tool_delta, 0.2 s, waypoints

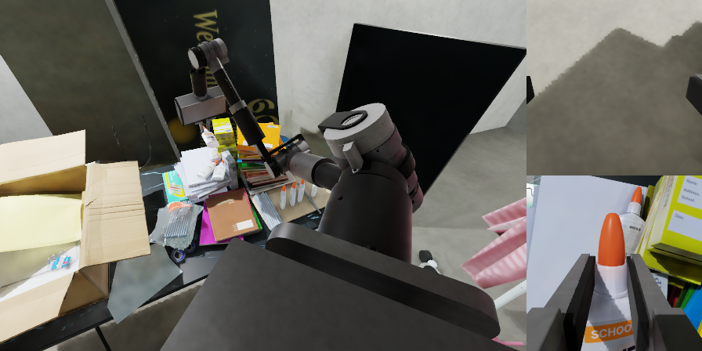R -210 473 783, -13 93 35, 87 -7 49, 15. L -700 1030 -207, -68 66 32, 41 -2 91, 82. Base. Head -66 41. Camera 741, 0 66 75, 100 0 0

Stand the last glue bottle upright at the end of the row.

R492523467512509497485 L500500500500500500500 B500500500 E500500
